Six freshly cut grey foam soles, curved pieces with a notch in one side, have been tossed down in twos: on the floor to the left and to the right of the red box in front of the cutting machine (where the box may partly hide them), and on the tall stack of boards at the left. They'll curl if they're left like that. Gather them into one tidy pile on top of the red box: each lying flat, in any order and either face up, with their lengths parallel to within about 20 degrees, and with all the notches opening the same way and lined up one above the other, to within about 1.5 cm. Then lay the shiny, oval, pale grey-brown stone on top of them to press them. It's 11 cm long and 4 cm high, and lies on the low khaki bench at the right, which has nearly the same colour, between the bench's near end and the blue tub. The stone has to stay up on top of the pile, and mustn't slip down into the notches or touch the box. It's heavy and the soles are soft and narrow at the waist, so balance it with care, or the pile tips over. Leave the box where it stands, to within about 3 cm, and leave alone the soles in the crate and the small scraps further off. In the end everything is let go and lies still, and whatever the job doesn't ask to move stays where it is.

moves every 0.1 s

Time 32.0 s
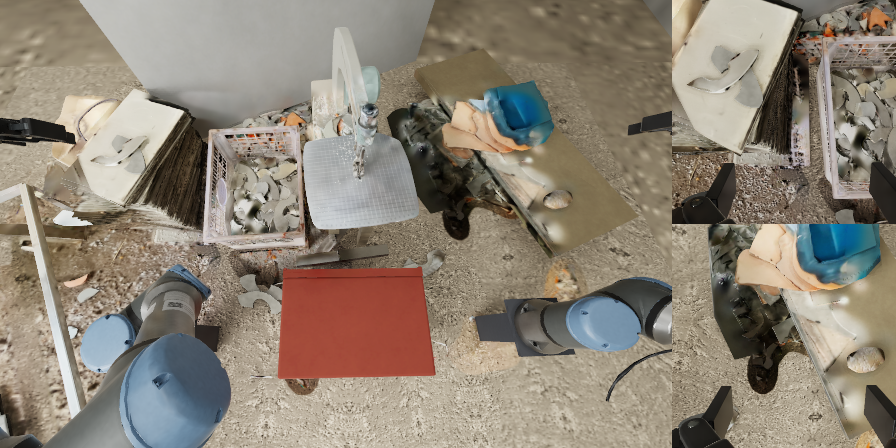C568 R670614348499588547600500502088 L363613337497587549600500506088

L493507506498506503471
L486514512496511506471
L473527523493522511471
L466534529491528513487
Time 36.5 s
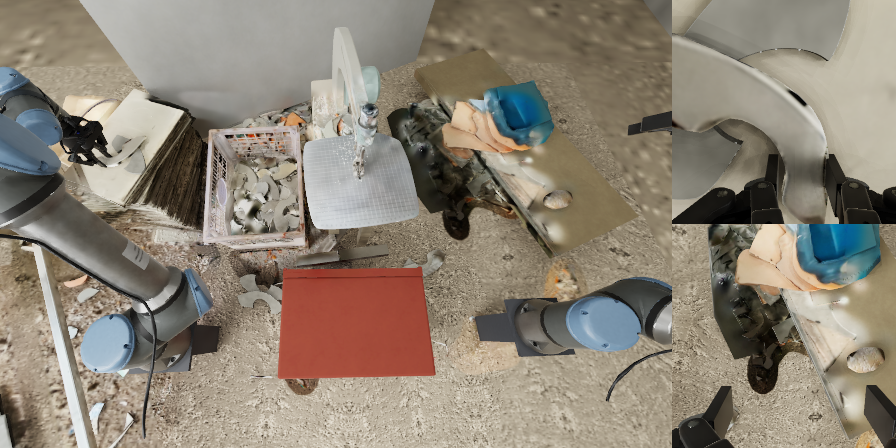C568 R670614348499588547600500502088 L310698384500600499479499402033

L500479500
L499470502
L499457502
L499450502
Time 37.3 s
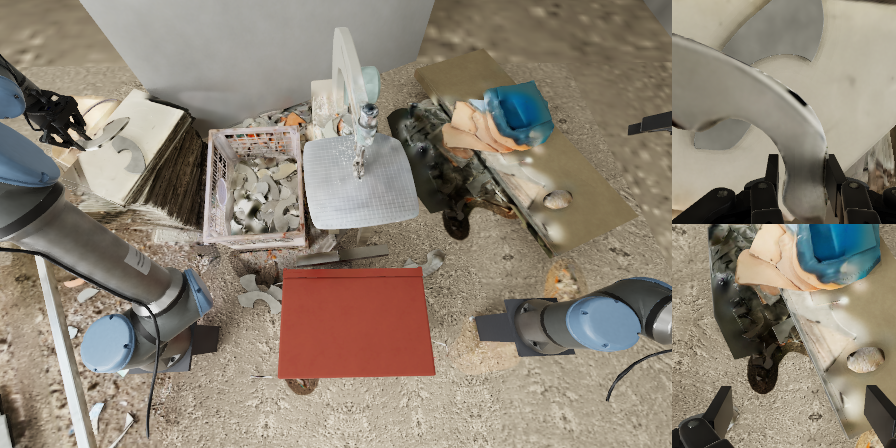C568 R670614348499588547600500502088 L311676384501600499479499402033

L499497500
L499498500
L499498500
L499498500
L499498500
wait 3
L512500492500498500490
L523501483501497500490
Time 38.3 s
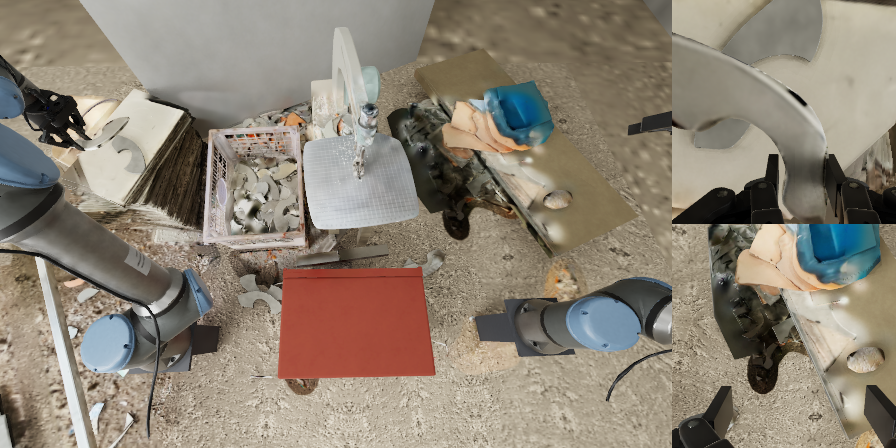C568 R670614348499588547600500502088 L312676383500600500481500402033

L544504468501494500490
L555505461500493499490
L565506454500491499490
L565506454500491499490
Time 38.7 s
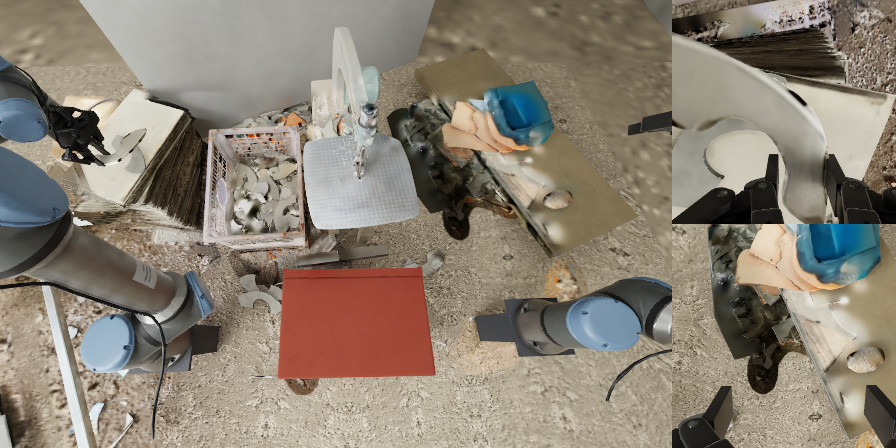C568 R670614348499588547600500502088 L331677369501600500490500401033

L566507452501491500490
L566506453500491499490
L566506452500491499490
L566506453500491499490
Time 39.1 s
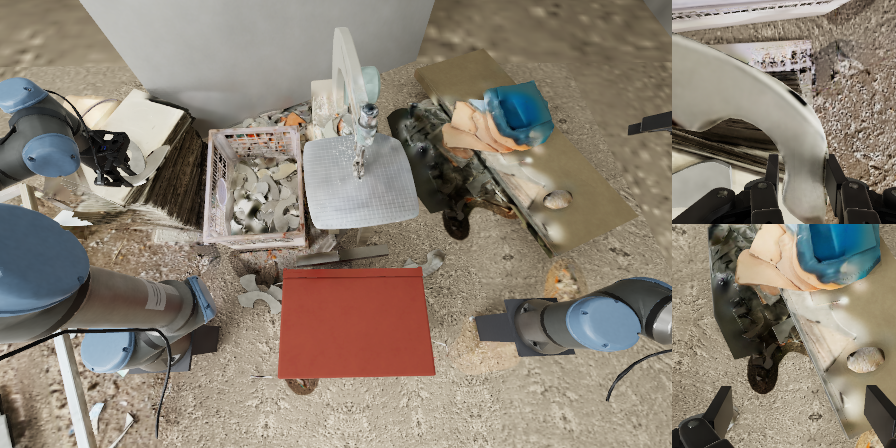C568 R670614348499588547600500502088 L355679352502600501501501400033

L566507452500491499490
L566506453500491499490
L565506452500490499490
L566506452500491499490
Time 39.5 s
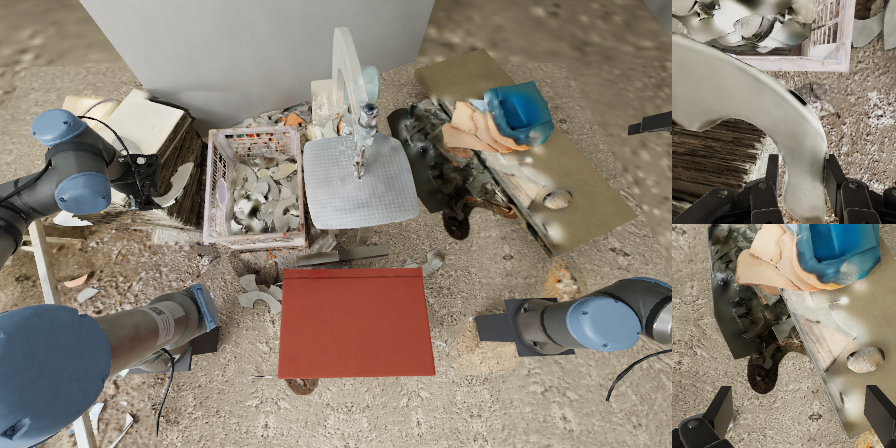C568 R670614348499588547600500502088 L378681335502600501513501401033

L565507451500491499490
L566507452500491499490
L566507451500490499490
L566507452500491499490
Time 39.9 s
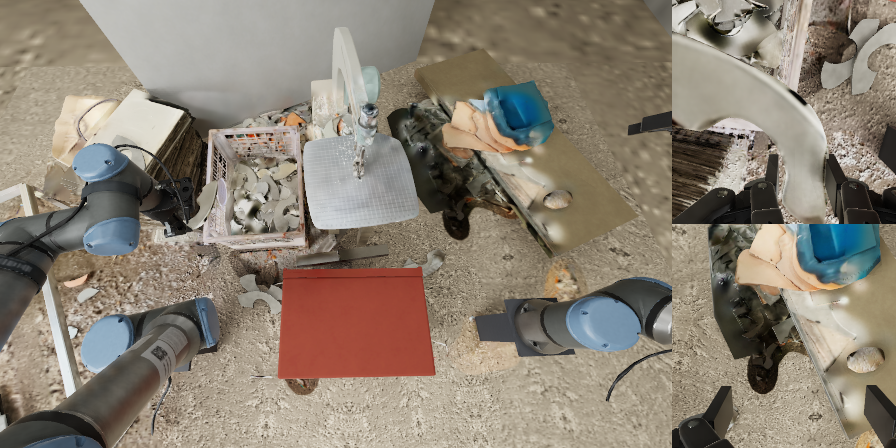C568 R670614348499588547600500502088 L402683318503600502525502403033

L565507451499491499490
L565507452499491499490
L565507451499491499490
L565507451500491500490
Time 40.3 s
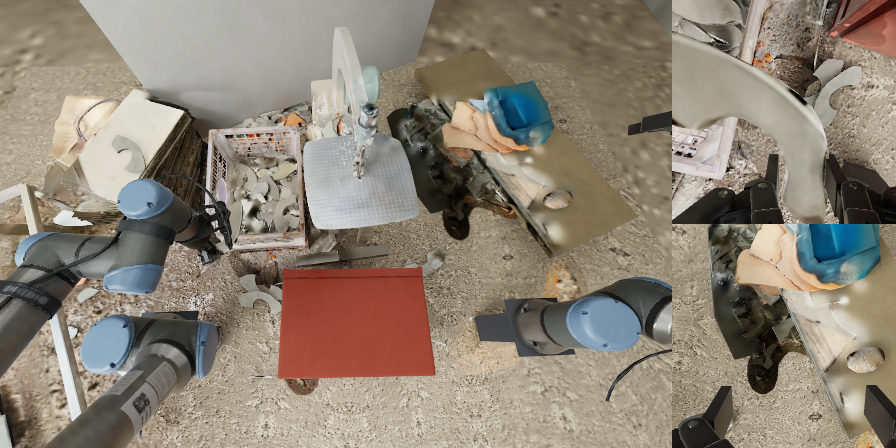C568 R670614348499588547600500502088 L426685301504600502535501406033

L565506451500491500490
L565507452500491500490
L565507452499491499490
L565506453499491499490
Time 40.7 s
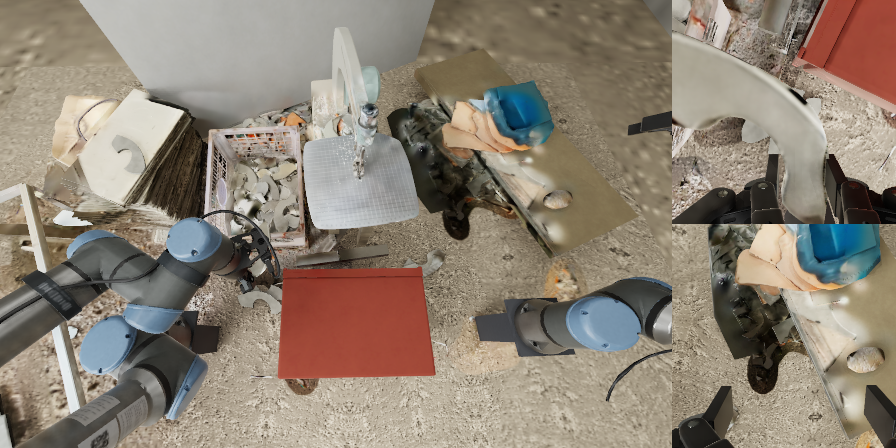C568 R670614348499588547600500502088 L446687286504600503544501410033

L566506454499490499490
L567507455499490500490
L568507457498490500490
L568507458497491501490
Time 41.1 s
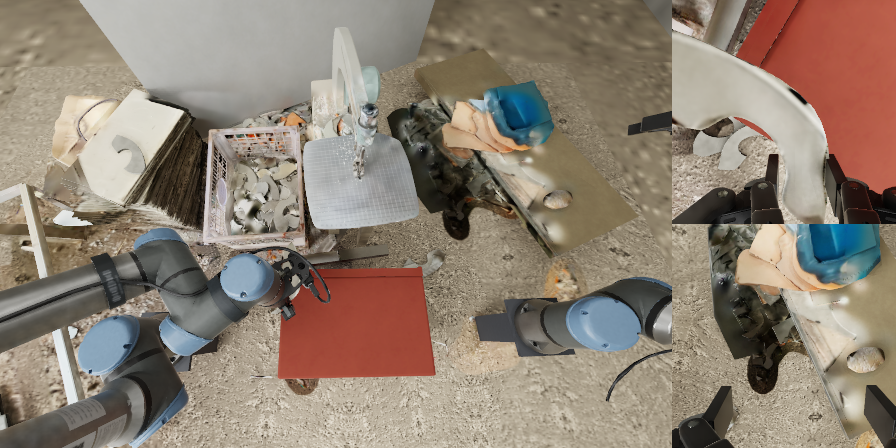C568 R670614348499588547600500502088 L473689269505600502556499417033

L570507461496491501490
L571507462495490501490
L570510464495490501490
L569513465495490502490
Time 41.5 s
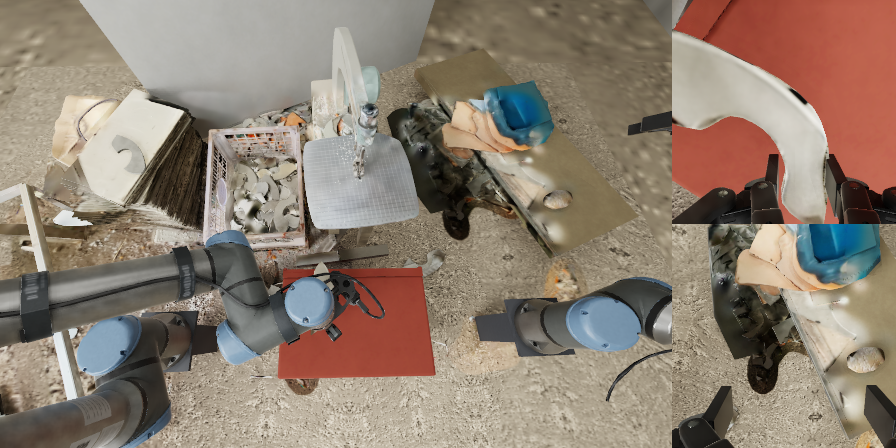C568 R670614348499588547600500502088 L499692256504600497566495425033

L557523472496492502490
L546530477497494502490
L524535487498497501490
L514533492
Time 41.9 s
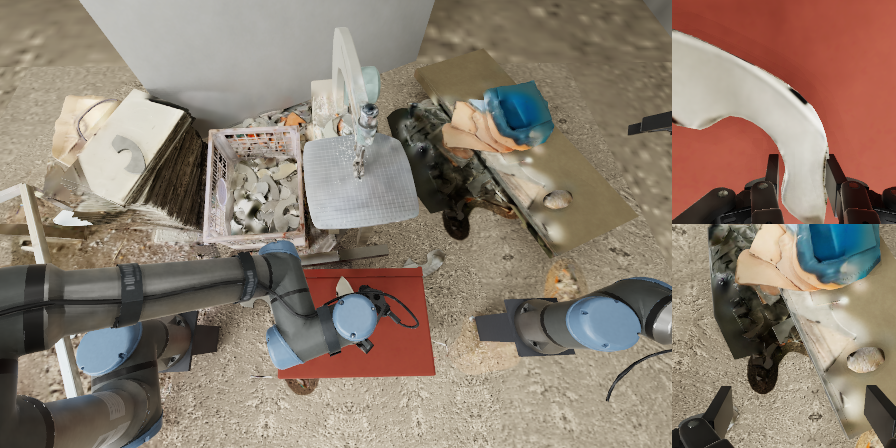C568 R670614348499588547600500502088 L514702249503600494571494430033

L502526498
L500521498
L498511499
L499507499
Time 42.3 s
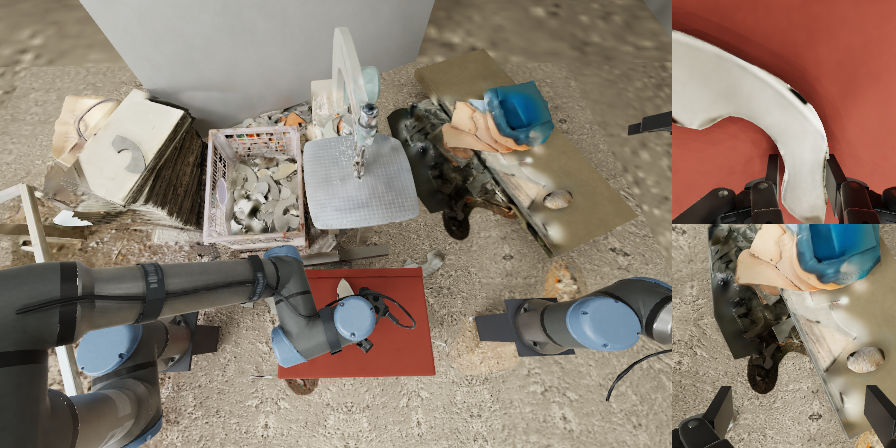C568 R670614348499588547600500502088 L515707249503600493571493430033

L499502499
L499502499
L499502499
L499502499
L499502499
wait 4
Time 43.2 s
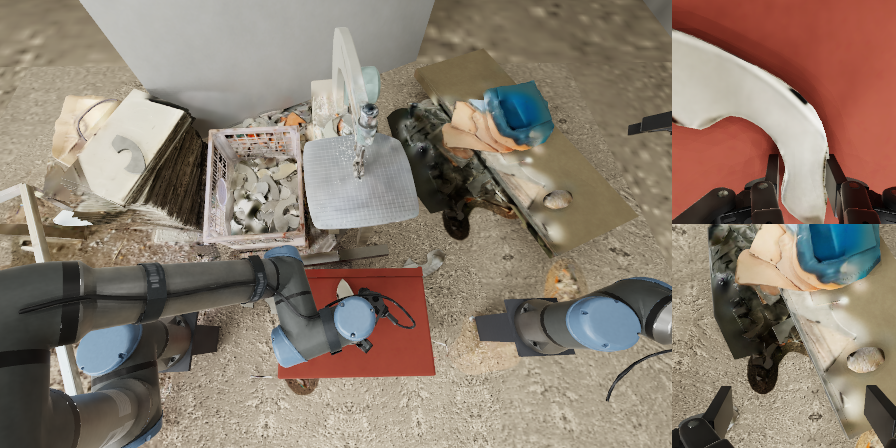C568 R670614348499588547600500502088 L514708248502600493571494430033

L500500500500500500526
L500499500500500500526
L500499500500500500526
L500500500500500500518
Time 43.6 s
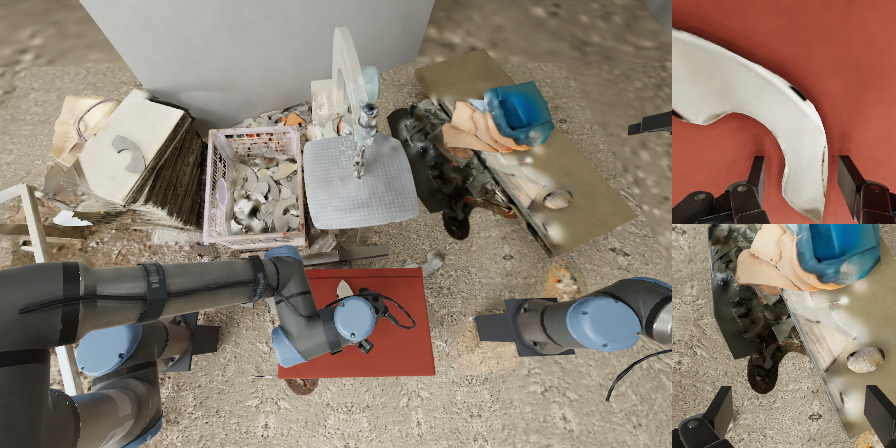C568 R670614348499588547600500502088 L514708248502600493571494430055

L500494500500500500507
L500489500
L499475501
L499466502501499500500
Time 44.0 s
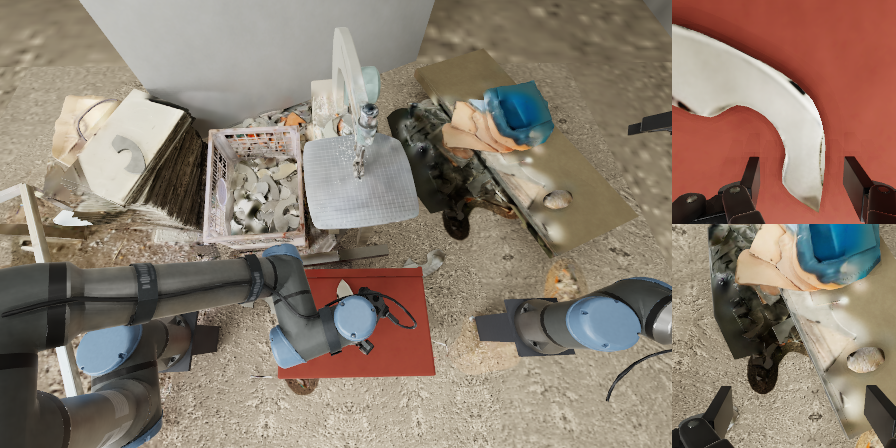C568 R670614348499588547600500502088 L514703248502600493571494430058

L482457511502495499500
L466455520503492498500
L444465531504488497500
L436477535504487497500
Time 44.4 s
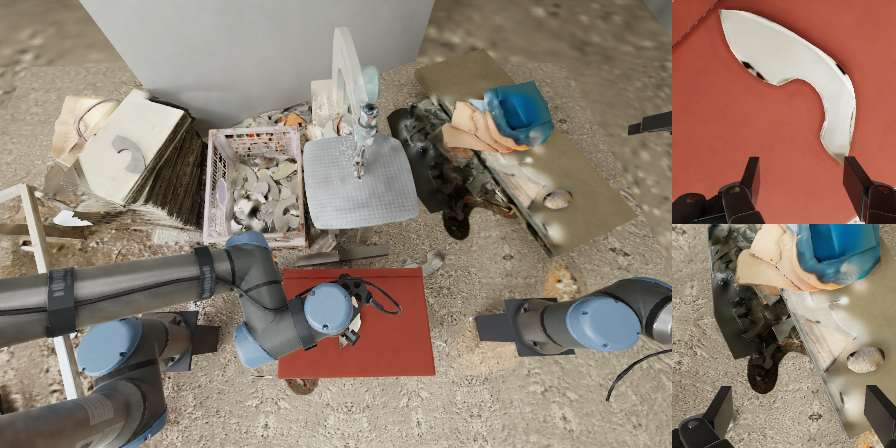C568 R670614348499588547600500502088 L500690255505600497578494438058

L429488540504485497500
L431489541504485497500
L432491543504485497500
L432491545503485498500
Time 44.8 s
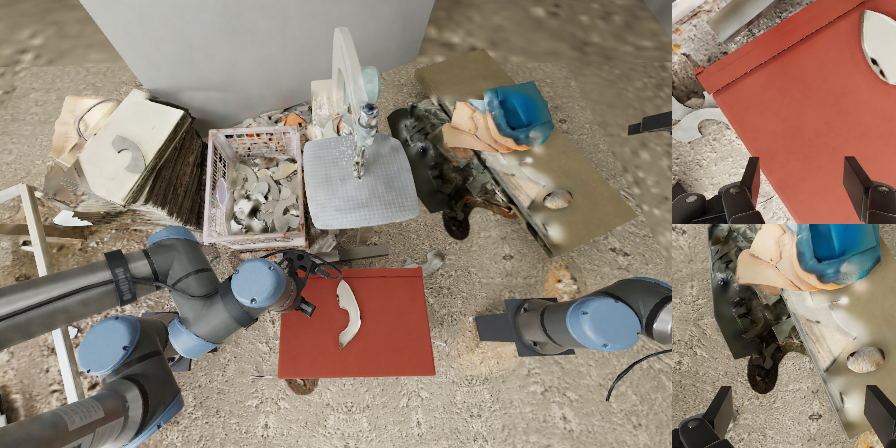C568 R670614348499588547600500502088 L475686270508600503588494453058

L434492547501485499500
L435492549500485499500
L436492550499485499500
L437492552499485500500
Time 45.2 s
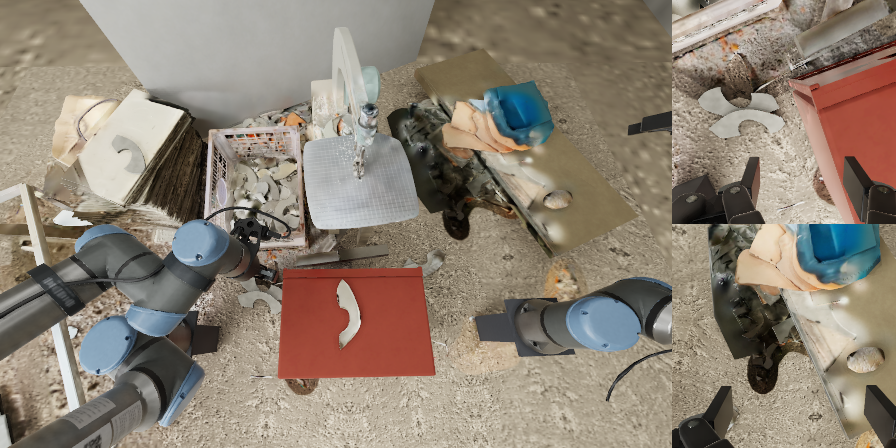C568 R670614348499588547600500502088 L452683287509600504595493470058

L438492553499485501500
L439493553499486501500
L439492554499486500500
L440491555498486500500
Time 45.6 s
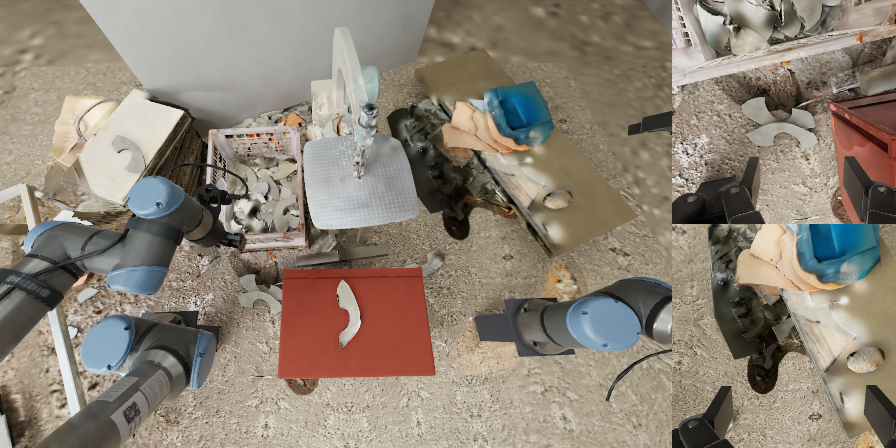C568 R670614348499588547600500502088 L430681306507600504599493488058

L440491556498486501500
L441491556498486501500
L440492556499486501500
L440492556499485501500
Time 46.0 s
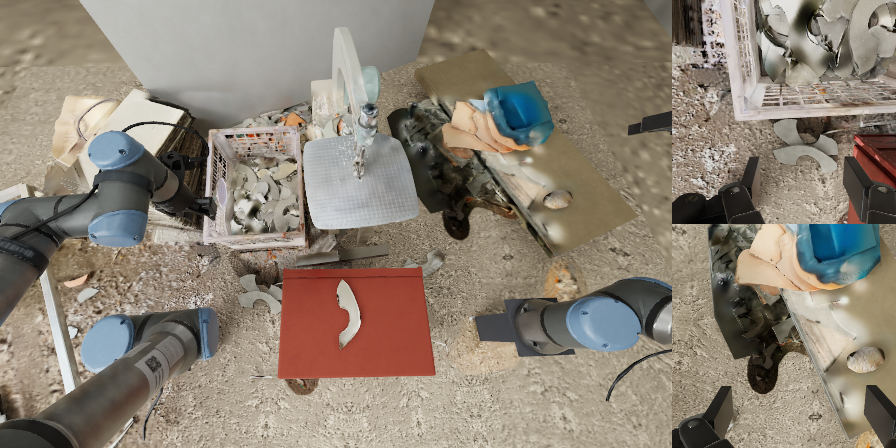C568 R670614348499588547600500502088 L408678326506600503600494506058

L440492556499485502500
L440491556498485502500
L440491555498486501500
L439491555499486501500
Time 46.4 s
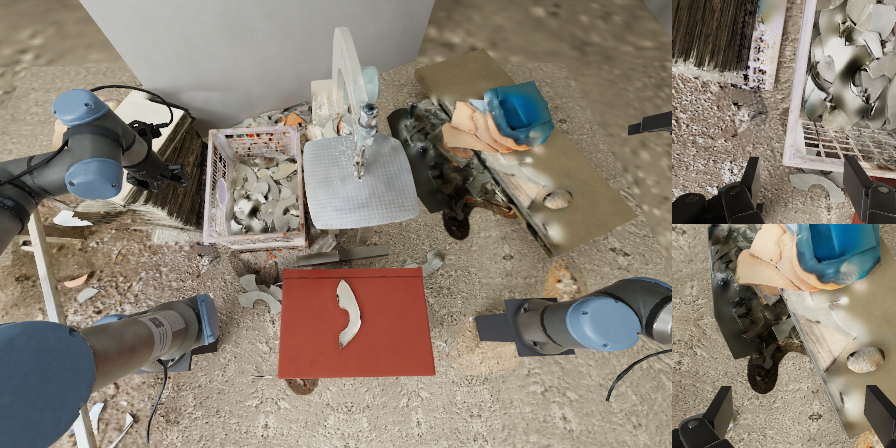C568 R670614348499588547600500502088 L390675343504600502598496522058

L439492554499486501500
L439492555499485501500
L439492555499485501500
L440492555499485501500
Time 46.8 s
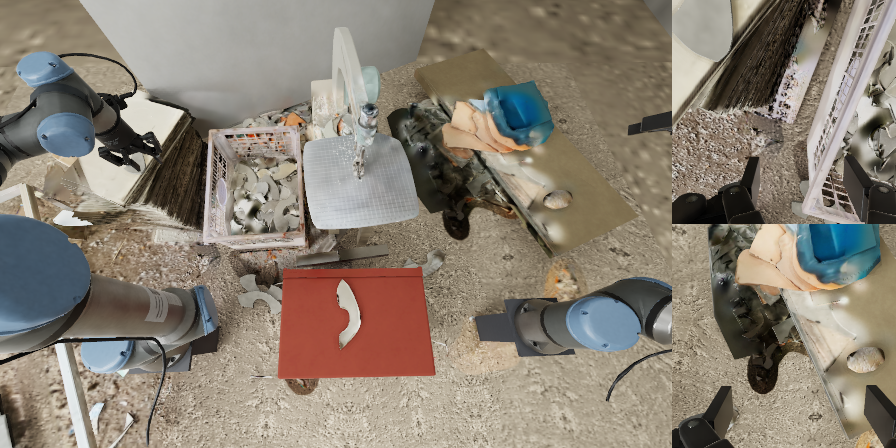C568 R670614348499588547600500502088 L365672365502600501591498541058

L439492554499486501500
L439493554499486501500
L442494550499487501500
L446494548499487501500
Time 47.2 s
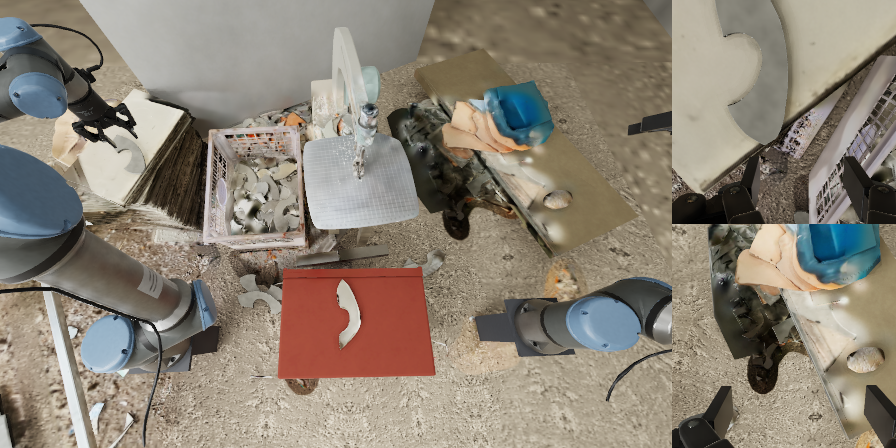C568 R670614348499588547600500502088 L344669384501600500583499556058

L459495536499490501500
L468496528500492501500
L484498513500496500500
L492499506
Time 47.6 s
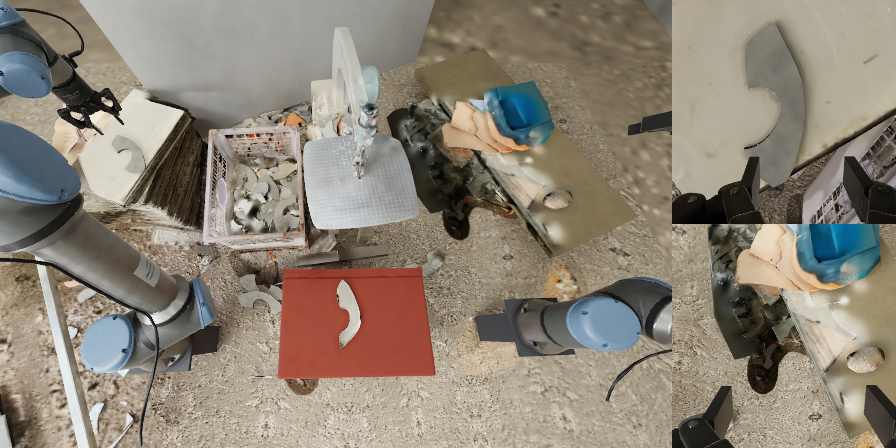C568 R670614348499588547600500502088 L334668393500600500578500563058

hold
hold
hold
L497511502
L495522503
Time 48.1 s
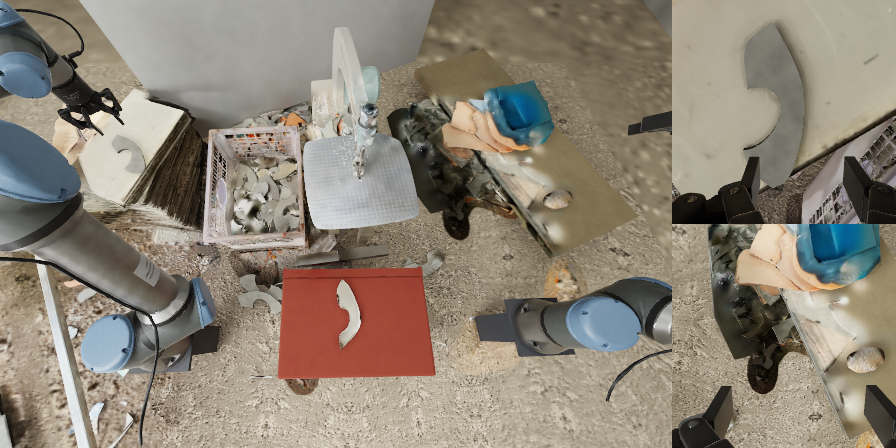C568 R670614348499588547600500502088 L334670394500600500578500563058

L493541505
L492551506
L493553506
L495547504
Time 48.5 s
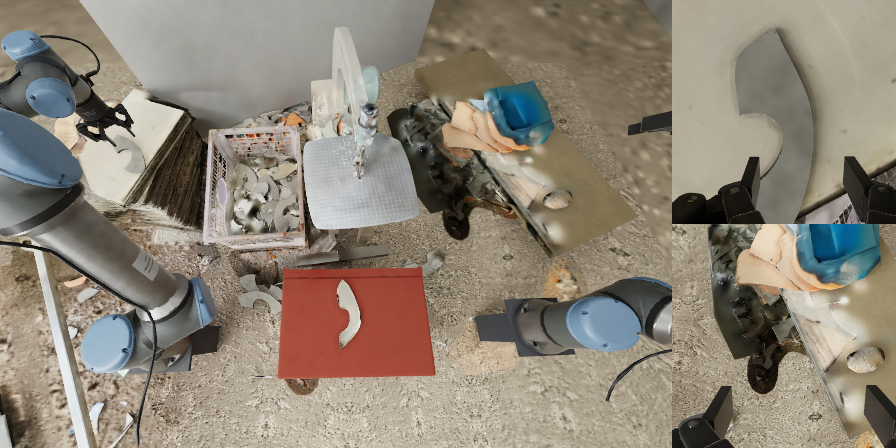C568 R670614348499588547600500502088 L331685396500600500578500563058

L498536502
L499530500
L500521500
L500517499
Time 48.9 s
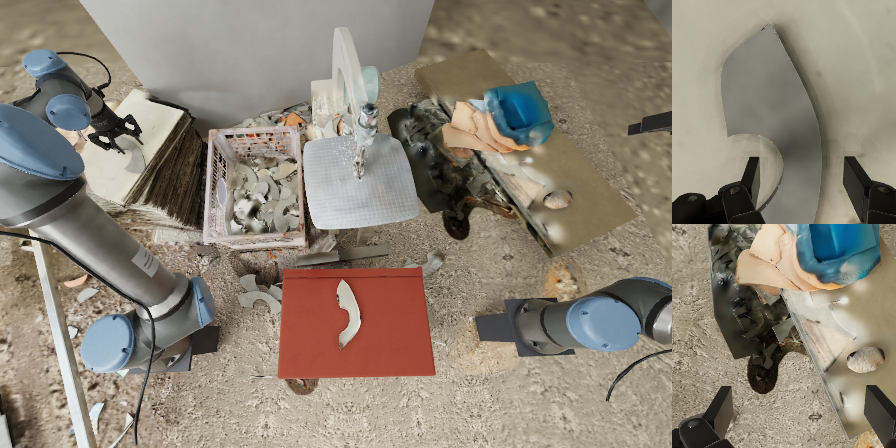C568 R670614348499588547600500502088 L331696396500600500578500563058

L500509499
L501504499
hold
hold
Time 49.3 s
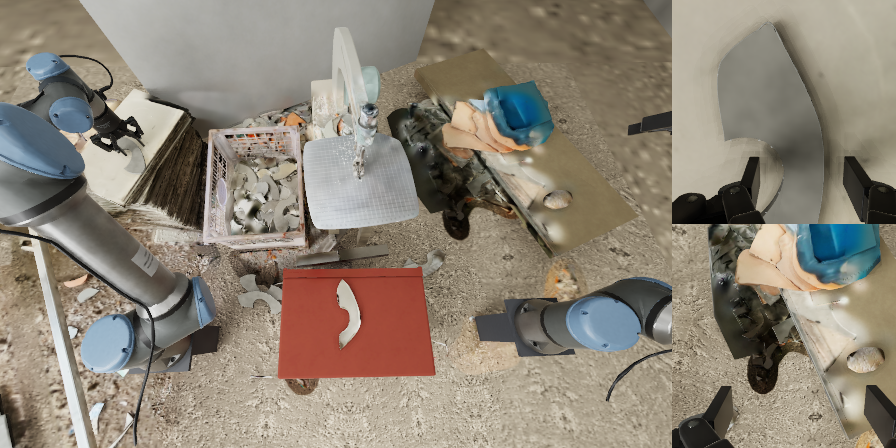C568 R670614348499588547600500502088 L331698396500600500578500563058

L501501499500500500460
L502500499500500500460
L501500499500500500460
L501499500500500500460
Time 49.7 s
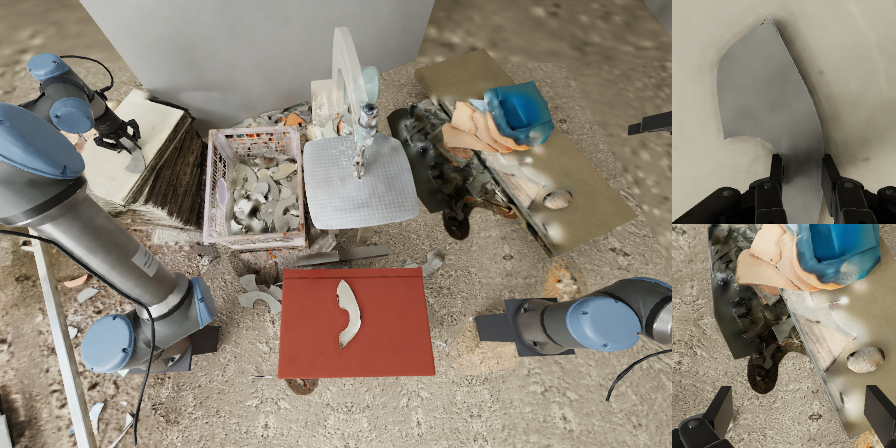C568 R670614348499588547600500502088 L331698396500600500577500563025

L501500500500500500473
L500500500500500500477
L500495500500500500477
L500490500500500500477
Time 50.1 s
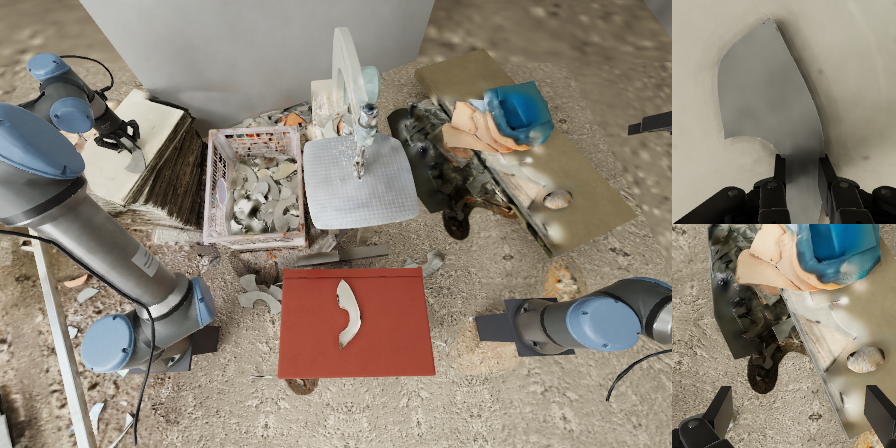C568 R670614348499588547600500502088 L331697396500600500577500563023

L500479500
L499471501
L499459501
L499452501
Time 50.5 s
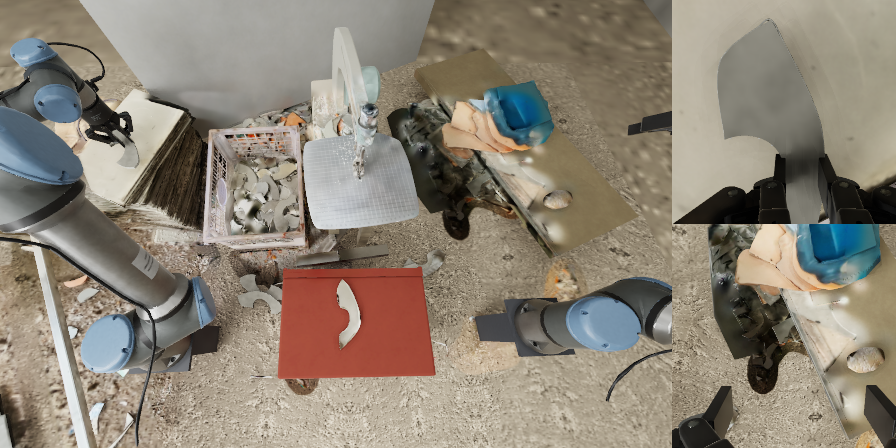C568 R670614348499588547600500502088 L331687396501600500577500563023

L499455501
L498464501
L499482501
L499491501
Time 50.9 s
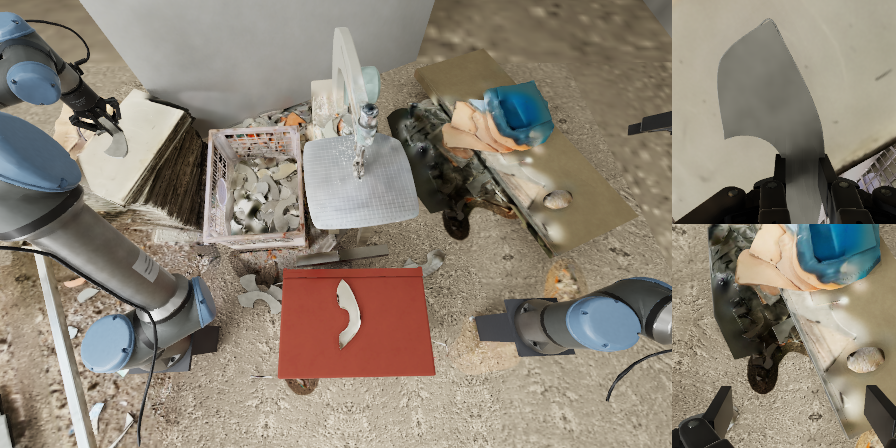C568 R670614348499588547600500502088 L331676396500600500578500563023

hold
hold
R496508498499502501469 L510500490500501501490
R491517495498504502469 L521501480500503501490
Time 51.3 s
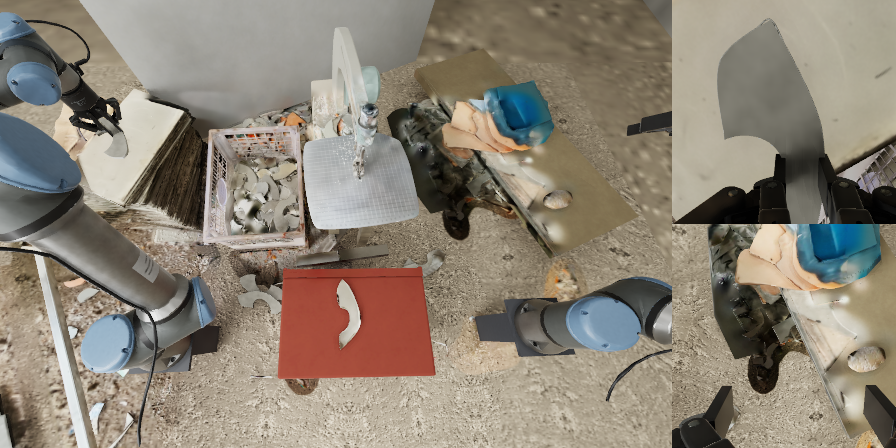C568 R669615348499589547600501501080 L333676394500600500578500563023

R483533491497507503470 L540503463500505500490
R479541489496509504485 L550503455501506500490
R475550486495511505500 L559504447501506499490
R474552485495512506500 L560504446501506500490
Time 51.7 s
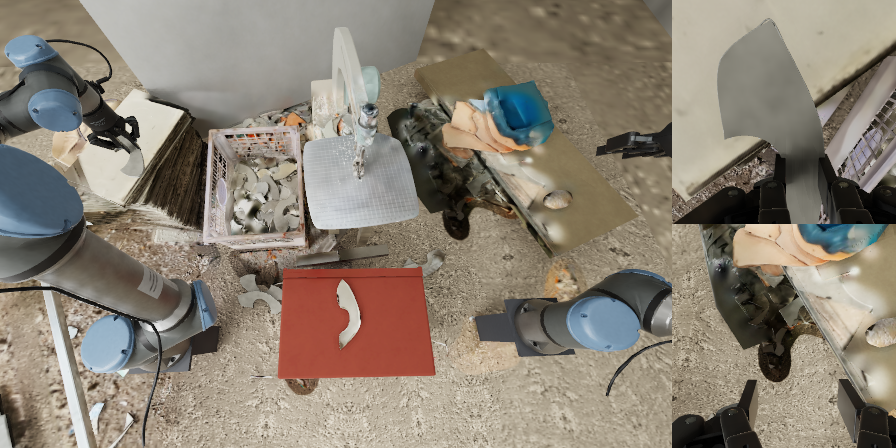C568 R662630344499591542599506489057 L351677378500600500582499557023

R472555485495512506500 L560504445501506500490
R472555486495512505500 L560504445501506500490
R472555485494512505500 L559505445501506500490
R472555485494512504500 L560505446501506499490
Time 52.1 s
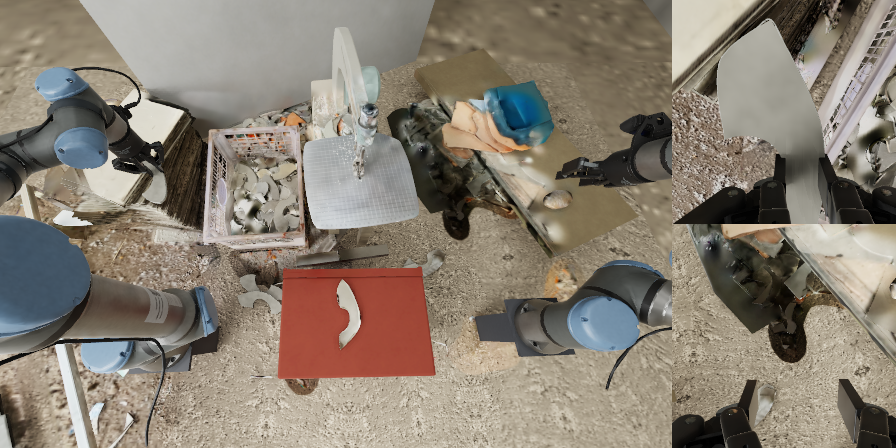C568 R652650338499594535596511474057 L372679358501600501586499551023

R472554485495513505500 L560505445501506500490
R472555485495513504500 L560505445501506499490
R473555485495513504500 L560506445501507500490
R473555485494512504500 L559506446501507500490
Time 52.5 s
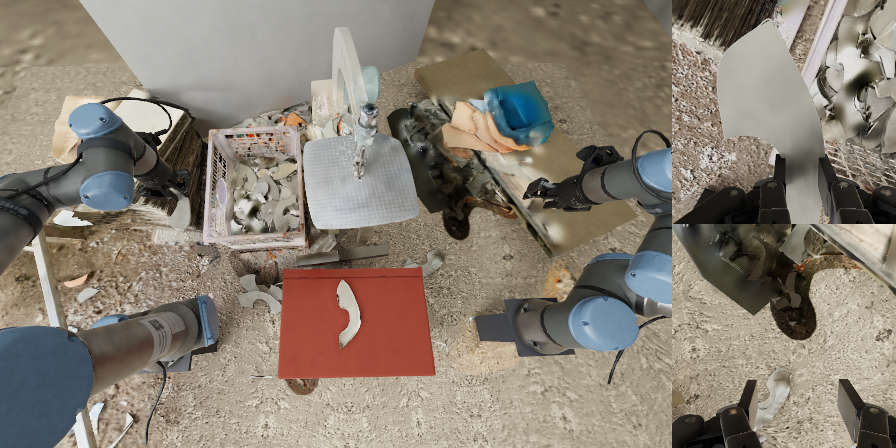C568 R642669333499596529590514458057 L394681339502600503590497544023

R472555485494513504500 L560506445501506500490
R472555484494513503500 L560506444501506499490
R472555484495513503500 L560506444501506499490
R472555484495513503500 L560506445501507500490
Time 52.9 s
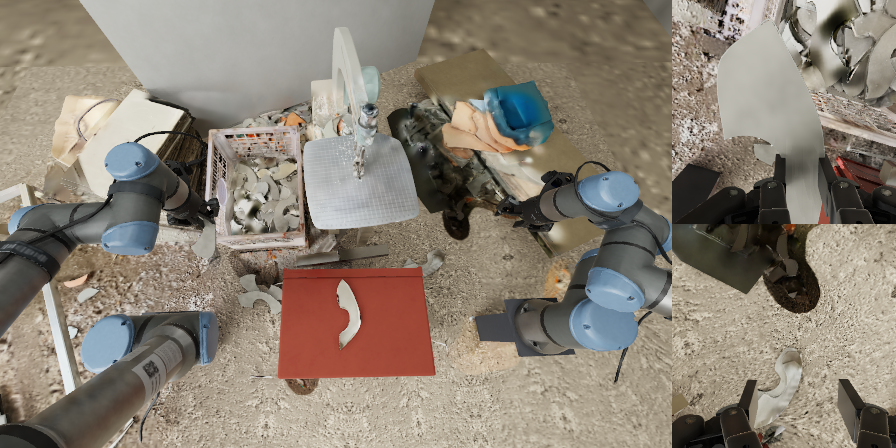C568 R632689327499597523581514443057 L416683319503600504593496536023

R472556485494513503500 L559506445502506500490
R472556485494513502500 L559506444502506500490
R473556485494513502500 L559506444502506499490
R472555484495513502500 L560506444501506499490
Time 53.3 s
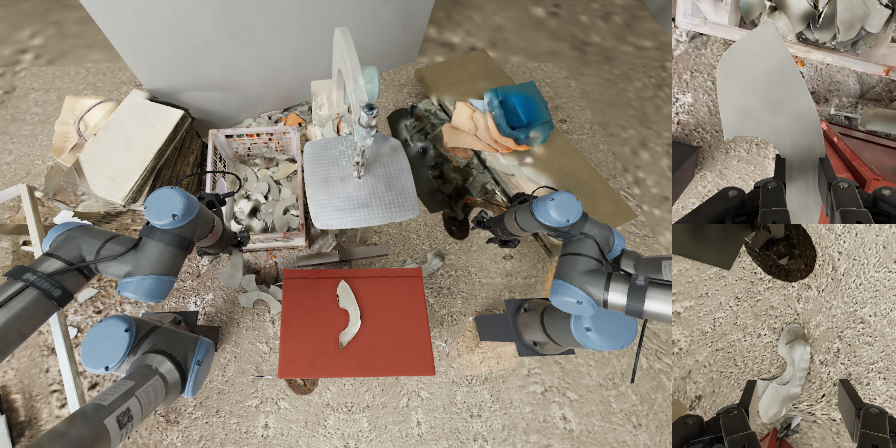C568 R622709322499599516570512430057 L438685299503600506596495529023

R473555484494513501500 L560506445501506500490
R473554484494513501500 L561506446501506500490
R474555485494513501500 L562506449500507501490
R473555484495513501500 L564506450500507500490
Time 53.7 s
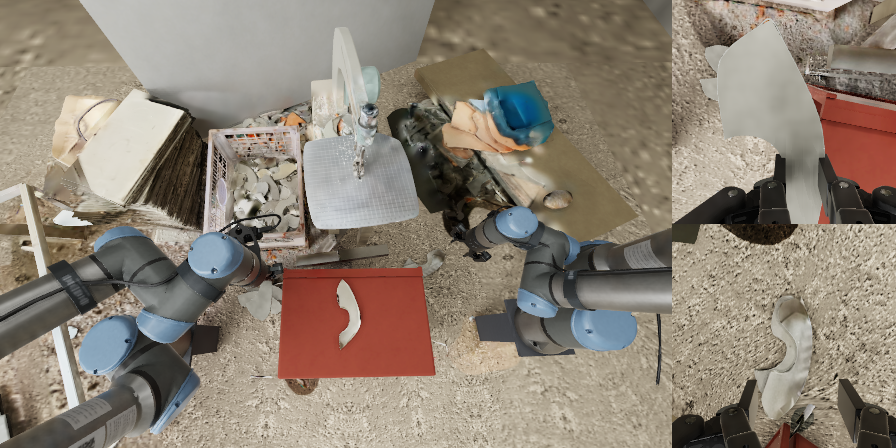C568 R612728317500600509558508419057 L460687280504600506598495521023

R473555484495513501500 L566506453498507501490
R473554484494513500500 L567506454498507502490
R476548487495512500500 L566505460497506503490
R479542488495510500500 L562505464497506503490
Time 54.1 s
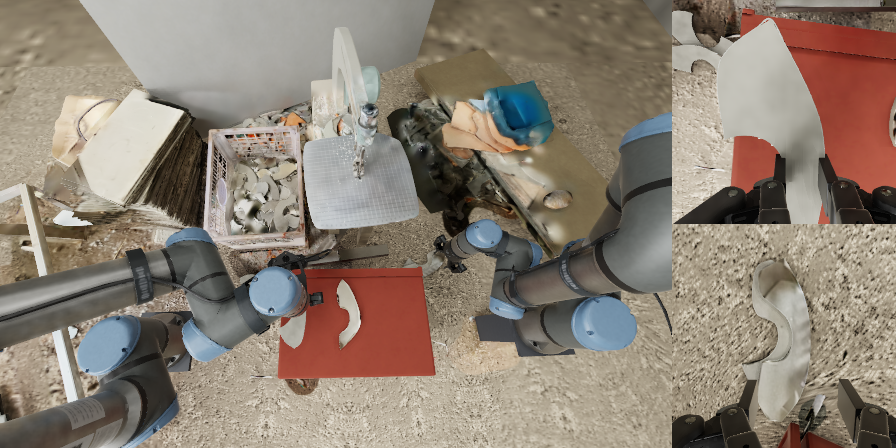C568 R603747311500600503544502410057 L484689265502600503599498513023

R485530492497507500500 L549504475497505502490
R488524494497505500500 L537504482497504502490
R493512497499503500500 L519502492498502501490
R497506498 L508501496
